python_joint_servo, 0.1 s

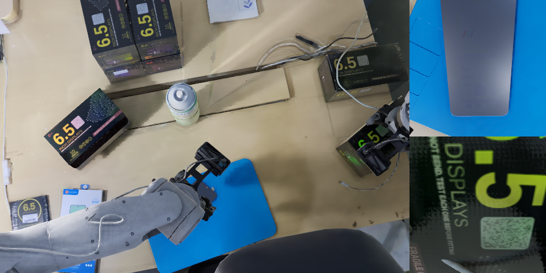R joints 40 -44 -79 -95 -74 -37 -5, 373 -391 85, 0 0 -100, 86 51 0, 89. L joints 24 -49 -1 -121 28 32 -68, 292 71 101, 16 -18 -97, -74 -67 0, 86. Camera 204 64 1148, 21 -3 -98, -14 -99 0
right.servo_j([0.706, -0.775, -1.376, -1.665, -1.291, -0.645, -0.094])
right.gripper.move(0.089)
left.servo_j([0.420, -0.854, -0.015, -2.107, 0.487, 0.553, -1.182])
left.gripper.move(0.086)

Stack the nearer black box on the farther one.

right.servo_j([0.750, -0.776, -1.392, -1.684, -1.290, -0.666, -0.103])
right.gripper.move(0.078)
left.servo_j([0.419, -0.851, -0.015, -2.106, 0.488, 0.551, -1.179])
